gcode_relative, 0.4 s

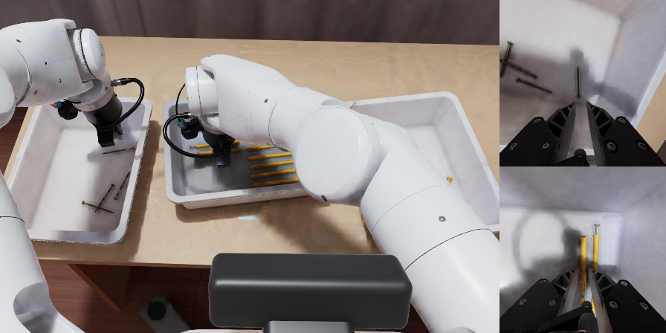R 521 97 20, 19 3 -98, 97 13 19, 14. L 528 297 67, 12 -6 -99, 97 20 10, 16. Camera -10 32 835, 51 1 -86, 1 -100 0

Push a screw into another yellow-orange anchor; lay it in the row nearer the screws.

T1 G91 G1 X-0.7 Y-5.6 Z36.5 A-0.2 B0.1 C2.5 S12.8
T2 G91 G1 X0.0 Y0.0 Z0.0 A0.0 B0.0 C0.0 S16.6
